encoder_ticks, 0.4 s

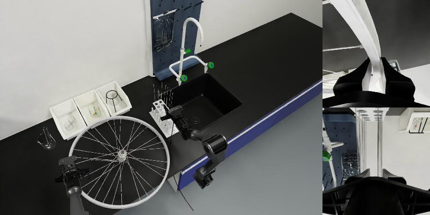R joints -4 87 -32 0 -50 -1, 415 -340 218, 100 -8 3, 8 100 -1, 28. L joints -5 87 -58 15 35 -6, 377 304 133, 61 7 -79, 13 97 19, 14. Camera -236 142 1235, 51 -34 -79, -56 -83 0
2004,3042,1688,2044,1482,2039,28,1989,3040,1390,2221,2451,1978,14

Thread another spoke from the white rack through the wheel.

2003,3048,1687,2040,1477,2043,27,1989,3040,1390,2221,2451,1978,9
